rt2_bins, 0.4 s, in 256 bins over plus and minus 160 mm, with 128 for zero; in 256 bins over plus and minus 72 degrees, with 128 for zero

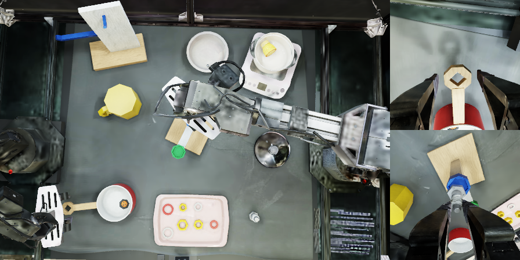R 92 -12 194, 0 2 -100, -70 -72 -1, 14. L -165 340 45, 0 10 -100, 99 15 1, 53. Camera 3 -17 860, 9 -1 -100, 3 -100 1

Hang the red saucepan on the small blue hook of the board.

0 128 128 128 128 128 128 255 128 129 128 128 128 128 255
